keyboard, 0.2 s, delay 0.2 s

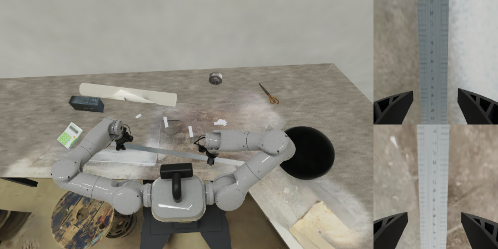R 129 1223 399, 0 100 0, 17 0 99, 56. L -416 1226 487, 0 100 0, -16 0 -99, 56. Camera 1257, -2 89 46, 100 2 0

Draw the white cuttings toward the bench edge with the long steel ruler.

R> x1 L> f1 x1
